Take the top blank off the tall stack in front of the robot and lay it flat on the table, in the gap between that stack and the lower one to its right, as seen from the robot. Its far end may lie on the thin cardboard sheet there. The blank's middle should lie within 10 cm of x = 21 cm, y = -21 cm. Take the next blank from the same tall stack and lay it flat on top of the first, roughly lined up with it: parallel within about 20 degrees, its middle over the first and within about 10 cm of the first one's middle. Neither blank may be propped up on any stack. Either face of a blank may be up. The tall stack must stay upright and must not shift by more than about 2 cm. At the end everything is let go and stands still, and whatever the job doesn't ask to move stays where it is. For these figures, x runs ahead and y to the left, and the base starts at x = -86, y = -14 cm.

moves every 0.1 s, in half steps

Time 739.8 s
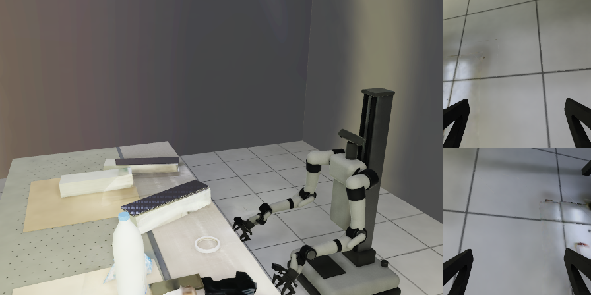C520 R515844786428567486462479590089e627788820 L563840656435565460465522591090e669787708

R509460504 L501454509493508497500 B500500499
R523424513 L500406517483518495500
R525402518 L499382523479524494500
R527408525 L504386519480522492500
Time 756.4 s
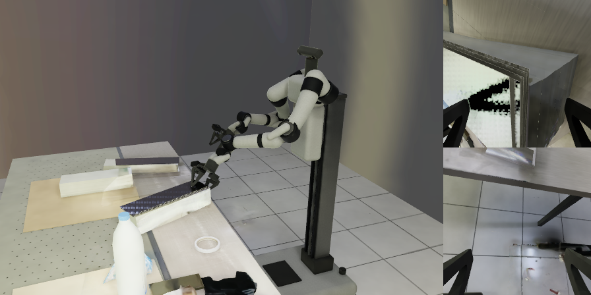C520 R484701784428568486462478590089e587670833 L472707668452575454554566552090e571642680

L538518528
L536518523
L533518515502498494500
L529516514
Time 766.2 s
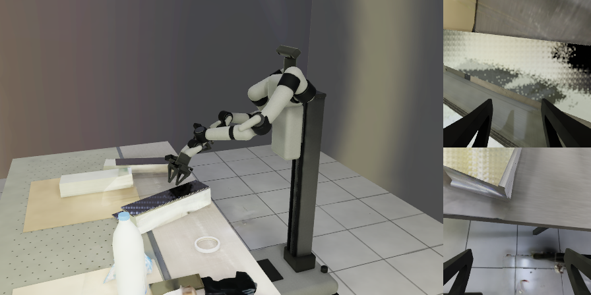C520 R459701787428568486462478590089e561670836 L443704676459583462561556556045e540636687

L499558504
L502570501
L512558503
L507540505
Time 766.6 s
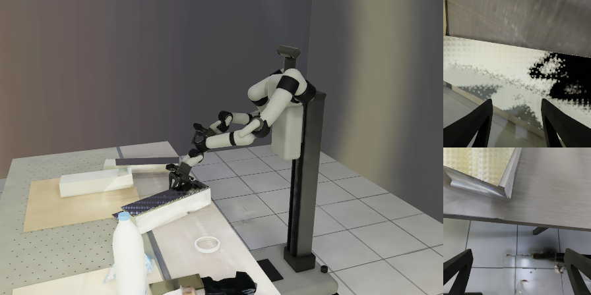C520 R459701787428568486462478590089e561670836 L444716675459583462561556556045e539641691

L499532504
L496522505
L500518504
L516510519
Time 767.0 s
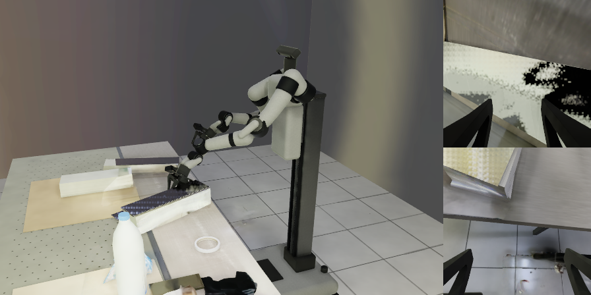C520 R459701787428568486462478590089e561670836 L442718676457582461560558555045e539642693

L535508537501504498500
L545510545501506498500
L547510533501504498500
L547510529499502497500
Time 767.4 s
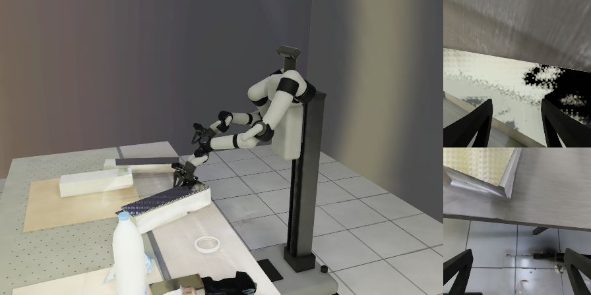C520 R459701787428568486462478590089e561670836 L448718685455582464562558553045e544645689

L548510532499504497500
L546510537499504497500
L547510538500504496500
L546510537500504496500
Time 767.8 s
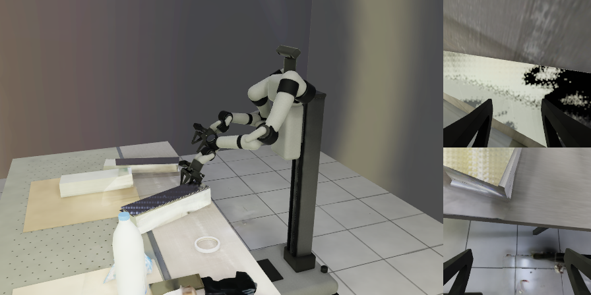C520 R459701787428568486462478590089e561670836 L455718693454582465565558550045e548647686

L547510540501504498500
L546510537501504498500
L547510538500506496500
L541478527496502500500
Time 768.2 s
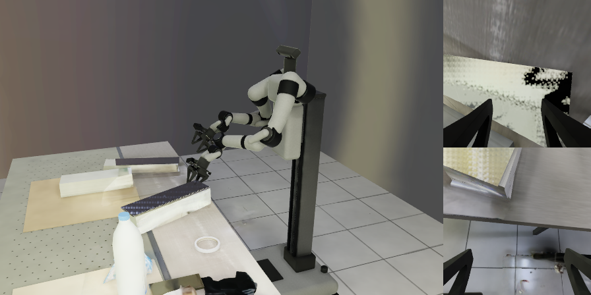C520 R459701787428568486462478590089e561670836 L462717701452582467566558547045e552649684

L537448516494500504500
L542450519488498515500
L555470524483498521500
L551496522488500515500
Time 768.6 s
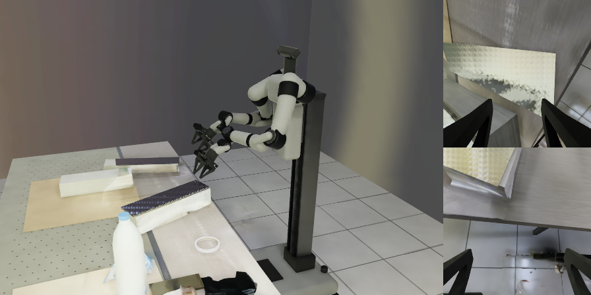C520 R459701787428568486462478590089e561670836 L470709707443573462559568543045e557652683

L561512526489500513500
L557498524481498521500
L548502525488498515500
L546518526491500512500
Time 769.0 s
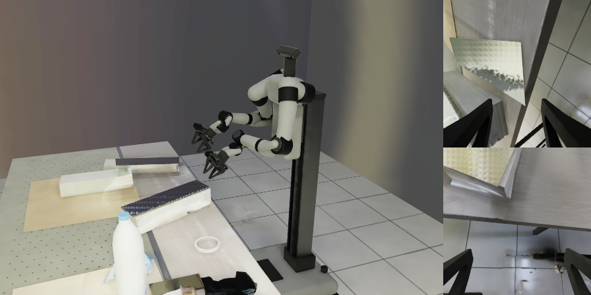C520 R459701787428568486462478590089e561670836 L479710712436562455551578536045e565661686

L536506518486498518500
L535510520488498515500
L528528515493500508500
L512524507492500510500
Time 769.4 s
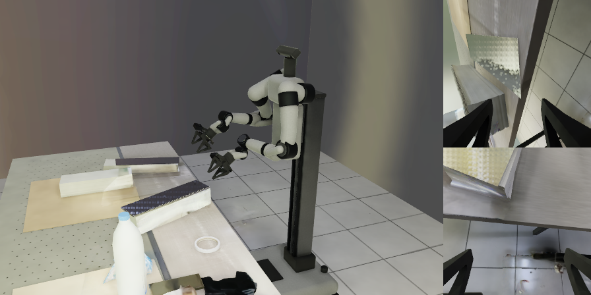C520 R459701787428568486462478590089e561670836 L484712714430551451542586530045e572667691

L506522502493500508500e533528530
L505518504495500507500e531526529
L510524508499500502500
L509520506497500503500
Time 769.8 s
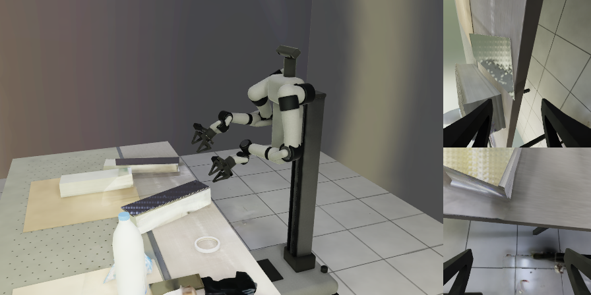C520 R459701787428568486462478590089e561670836 L485715715427546449538589527045e577671695

L504514501496500505500
L501514503495500507500e527520530
L503510503e527518530
L510514508
